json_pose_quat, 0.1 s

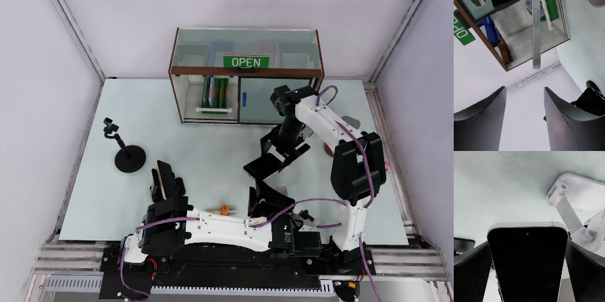R 285 -117 122, -15 12 -98, -72 -69 2, 71. L 166 -57 196, 95 1 -31, -29 34 -89, 39. Camera -169 6 955, 51 2 -86, 2 -100 -2
{"right": {"position": [0.285, -0.117, 0.122], "rotation": [0.027, -0.915, 0.391, 0.094], "gripper": 0.071}, "left": {"position": [0.166, -0.057, 0.196], "rotation": [0.483, -0.466, 0.661, -0.336], "gripper": 0.039}}

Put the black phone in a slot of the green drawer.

{"right": {"position": [0.288, -0.109, 0.135], "rotation": [0.050, -0.910, 0.401, 0.092], "gripper": 0.030}, "left": {"gripper": 0.040}}
